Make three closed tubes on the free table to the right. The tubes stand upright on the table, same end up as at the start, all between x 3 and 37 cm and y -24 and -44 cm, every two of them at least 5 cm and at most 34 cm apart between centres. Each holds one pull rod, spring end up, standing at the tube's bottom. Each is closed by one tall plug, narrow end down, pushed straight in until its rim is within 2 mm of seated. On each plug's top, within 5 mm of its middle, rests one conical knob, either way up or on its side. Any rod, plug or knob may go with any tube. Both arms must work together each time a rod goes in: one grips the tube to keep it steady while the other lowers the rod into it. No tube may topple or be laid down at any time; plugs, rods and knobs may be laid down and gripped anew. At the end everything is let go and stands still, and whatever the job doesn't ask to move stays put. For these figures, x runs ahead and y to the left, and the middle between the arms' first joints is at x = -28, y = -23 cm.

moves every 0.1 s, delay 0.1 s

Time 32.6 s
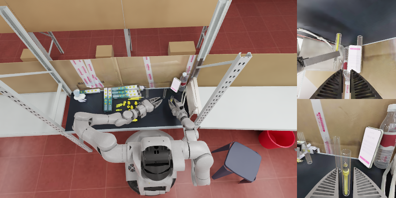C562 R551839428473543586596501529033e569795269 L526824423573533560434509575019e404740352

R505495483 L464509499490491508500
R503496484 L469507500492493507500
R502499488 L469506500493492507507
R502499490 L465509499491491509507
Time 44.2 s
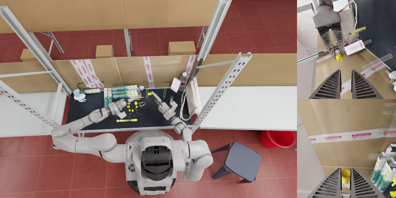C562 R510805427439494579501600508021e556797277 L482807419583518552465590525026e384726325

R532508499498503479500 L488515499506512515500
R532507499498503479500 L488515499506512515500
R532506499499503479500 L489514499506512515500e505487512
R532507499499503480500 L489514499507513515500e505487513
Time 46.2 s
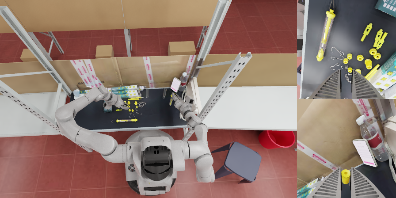C562 R554814430472543586582557498021e577796276 L458841412543589510459510591026e393710343

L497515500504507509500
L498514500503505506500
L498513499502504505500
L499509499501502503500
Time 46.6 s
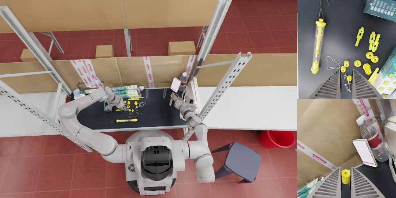C562 R554814430472543586582557498021e577796276 L457846413534593511467501594026e396710347

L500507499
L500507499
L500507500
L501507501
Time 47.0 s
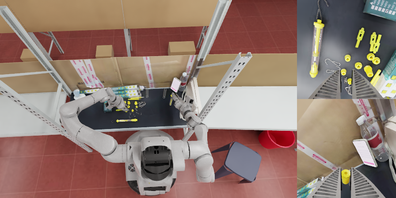C562 R554814430472543586582557498021e577796276 L457849412532594511468500595026e397711348

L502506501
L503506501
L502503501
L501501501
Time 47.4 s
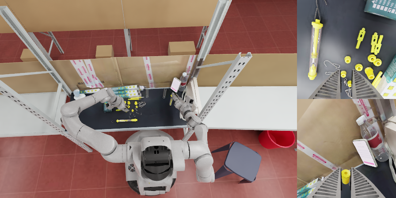C562 R554814430472543586582557498021e577796276 L457851412532594511468500595026e397712349

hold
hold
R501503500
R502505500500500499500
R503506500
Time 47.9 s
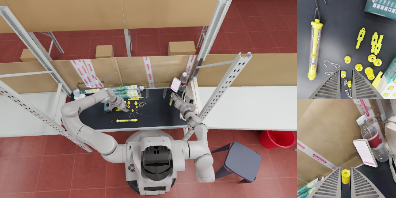C562 R554814430472543586583556499021e577796276 L457851412532594511468500595026e398712349

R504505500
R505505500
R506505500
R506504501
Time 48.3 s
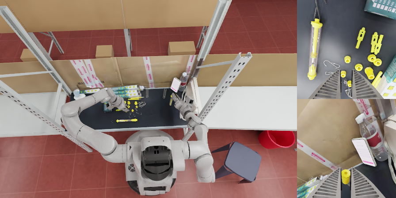C562 R554816430471543586583556499021e578796275 L457851412532594511468500595026e398712349

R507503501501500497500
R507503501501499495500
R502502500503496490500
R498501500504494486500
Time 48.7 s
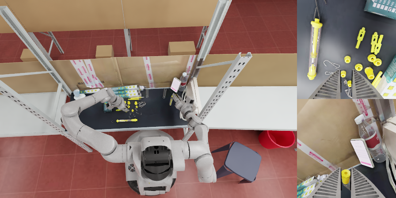C562 R556818430473543586586551502021e580795275 L457851412532594511468500595026e398712349

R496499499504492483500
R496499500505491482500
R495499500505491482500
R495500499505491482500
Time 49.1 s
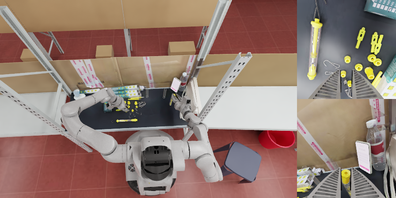C562 R554818430473544586595529515021e589793274 L457851412532594511468500595026e398712349

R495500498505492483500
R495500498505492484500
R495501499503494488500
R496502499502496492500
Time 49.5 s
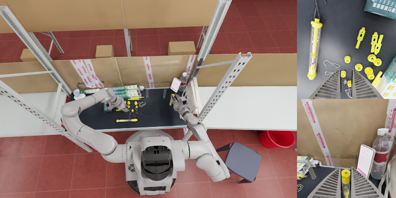C562 R552818429474544586596506527021e597790274 L457851412532594511468500595026e398712349

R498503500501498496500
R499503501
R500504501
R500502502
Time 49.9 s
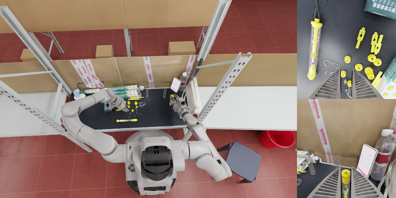C562 R551820429474544586596500529021e600789275 L457851412532594511468500595026e398712349

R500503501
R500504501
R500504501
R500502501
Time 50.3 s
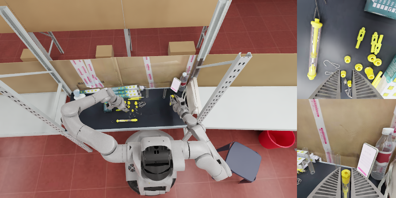C562 R551822429474544586596500529021e599789275 L457851412532594511468500595026e398712349

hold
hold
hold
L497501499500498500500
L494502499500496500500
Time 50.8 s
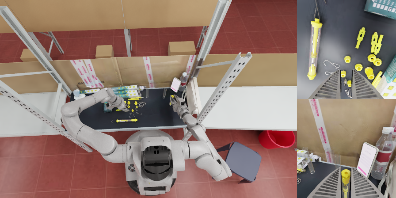C562 R551822429474544586596500529021e599789275 L457851413532594512468499595026e397712349

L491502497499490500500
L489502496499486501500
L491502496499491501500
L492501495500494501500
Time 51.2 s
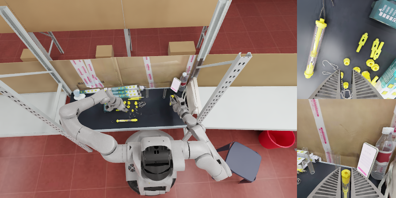C562 R551822429474544586596500529021e599789275 L455851412531594515456500590026e395712347

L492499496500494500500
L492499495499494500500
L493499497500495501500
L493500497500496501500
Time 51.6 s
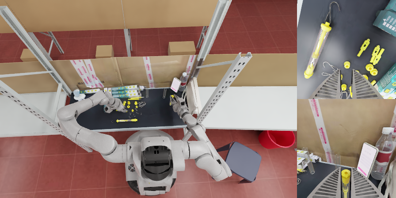C562 R551822429474544586596500529021e599789275 L453851411529594518449500586026e393712344

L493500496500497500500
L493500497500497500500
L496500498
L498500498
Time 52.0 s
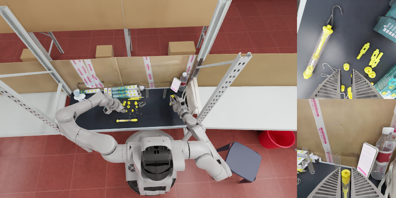C562 R551822429474544586596500529021e599789275 L451851411529594519445499584026e392713342

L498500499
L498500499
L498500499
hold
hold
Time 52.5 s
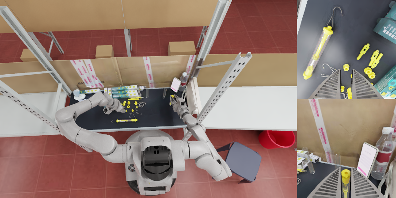C562 R551822429474544586596500529021e599789275 L450851410528594519445499583026e392713342

hold
hold
R500500500500500500514 L503508500
R500500500500500500514 L505516502
R500500500500500500510 L507519503
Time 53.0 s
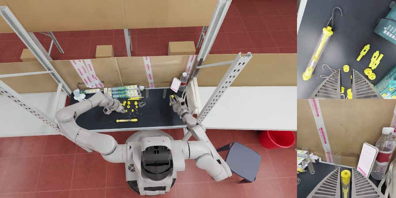C562 R551822429474544586596500529028e599789275 L450853410528594519445499583026e393713343

L507518503
L506513503
L505509502
L504504502
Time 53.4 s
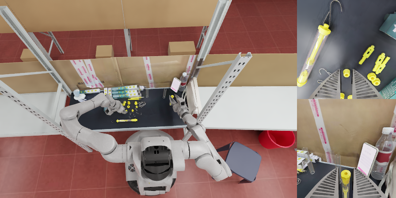C562 R551822429474544586596500529033e599789275 L452859411528594519445500583026e395716346

L502501502
L502500503500500500483
L502500502500500500483
L502500501500500500491
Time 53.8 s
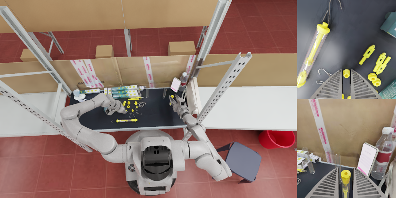C562 R551822429474544586596500529033e599789274 L453859412528594519445500583016e395717347

hold
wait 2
R502496491 L500491500500500500505
R505492482 L499482500
R507489474 L511474503
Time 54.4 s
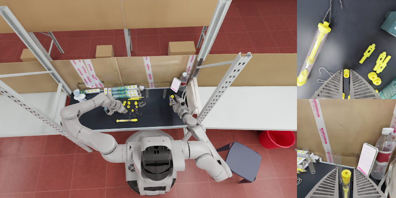C562 R552821427474543586596500529033e600788272 L453858411528594518445500583014e396716347

R506489469 L522472504
R504491473 L522477504
R502496480 L525483504501502500500
R502497485 L531486505
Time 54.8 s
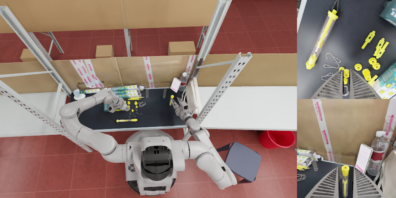C562 R555816418474543586596499529033e602782263 L460848413528594519445500583014e397712348

R503496487 L536486505
R502497492 L536487504500502500500
R500500496 L535488503e517502515
L534489504e517504515
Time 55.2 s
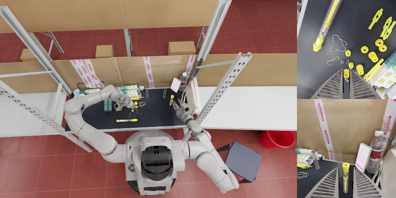C562 R555815415474544586596500529033e602780259 L474842416529594519446500584014e402710354

L533492500499502501500
L534491501
L535489504
L535489504
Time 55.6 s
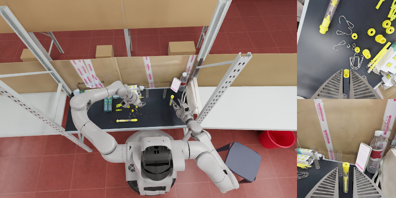C562 R555815414474544586596500529033e602780259 L487838417529594518447500585014e409710360

L535489503500502501500
L535489504
L536488504e525501512
L536487505e525501511
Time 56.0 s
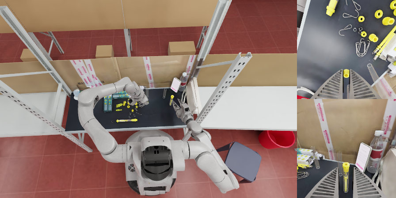C562 R555815414474544586596500529033e602780259 L501833420529594518448500585014e419709366

L534491501500502500500
L535490503
L536488504
L536487505500502501500
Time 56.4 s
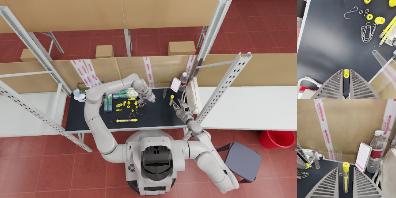C562 R555815414474544586596500529033e602780259 L515828422529594517449500586014e429708370

L535487505
L537486503
L537486503
L536486504501501500500
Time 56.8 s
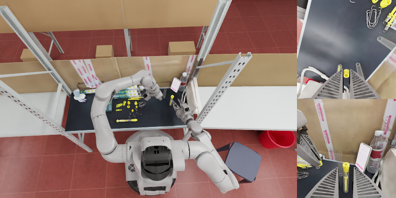C562 R555815414474544586596500529033e602780259 L529823424529594516450500587014e442706373

L536487504
L534488504500502500500e538486496
L523491501e529487495
L521489504
